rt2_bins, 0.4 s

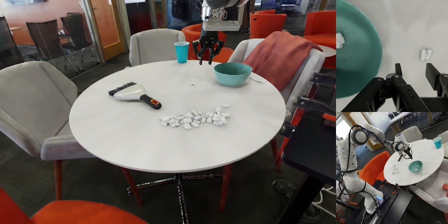R 615 -57 109, 6 6 -100, 62 78 8, 41. Camera 184 625 371, 60 -58 -55, -73 -68 -7

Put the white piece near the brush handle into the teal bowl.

0 144 144 119 126 131 129 139
